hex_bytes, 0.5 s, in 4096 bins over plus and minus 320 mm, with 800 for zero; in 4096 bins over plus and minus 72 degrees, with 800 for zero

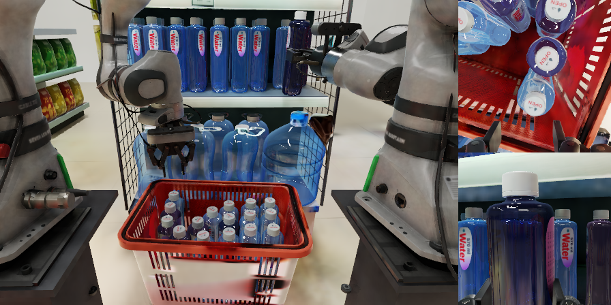R 202 53 892, -33 -11 94, 94 1 34, 57. L -165 401 788, 2 100 2, -96 2 -26, 53. Camera 735, 0 39 92, 100 -1 0

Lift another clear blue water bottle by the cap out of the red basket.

7FE8017FE800800800CE18068008047FC8017F8692
